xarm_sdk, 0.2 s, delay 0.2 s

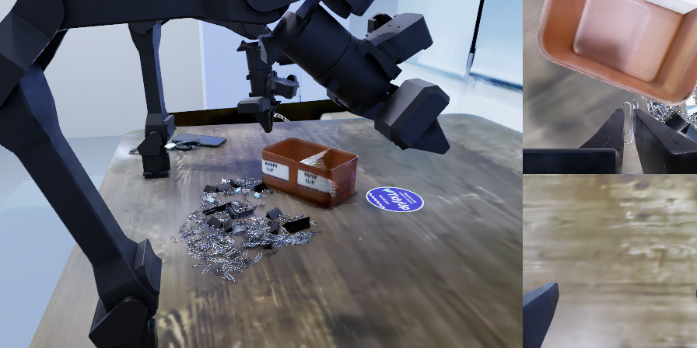R 358 -307 290, 78 2 -62, 1 -100 -1, 86. L 288 235 138, 13 -7 -99, -54 -84 -2, 4. Camera 101 -724 435, 16 90 -40, 98 -18 0
right.set_servo_cartesian([358.2, -307.3, 290.4, -179.0, -51.6, -0.2])
right.set_gripper_position(850)
left.set_servo_cartesian([287.9, 234.7, 137.8, -179.1, -8.4, -32.7])
left.set_gripper_position(42)

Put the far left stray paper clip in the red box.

right.set_servo_cartesian([358.2, -307.3, 290.4, -178.9, -51.7, -0.3])
left.set_servo_cartesian([350.6, 175.7, 161.3, -178.0, -7.4, -42.2])
left.set_gripper_position(0)
